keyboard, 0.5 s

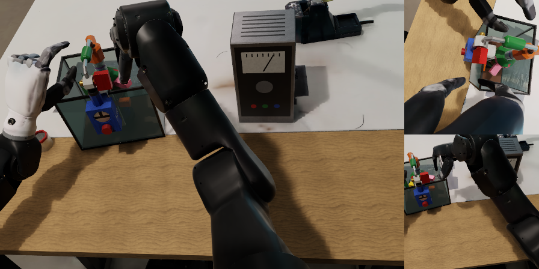R -212 475 558, -47 88 6, -21 -18 96, 18, tips -19 79 180, -21 124 189, -26 87 129, -44 91 126, -64 96 121. L -315 467 600, 67 9 74, 12 -99 1, 47, tips 10 90 158, 9 164 163, 19 114 109, 37 109 105, 54 114 103. Camera 710, -11 76 64, 99 14 0

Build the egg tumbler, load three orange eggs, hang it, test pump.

R> d14 f22 s10 i14 q7 l10 x2 L> z5
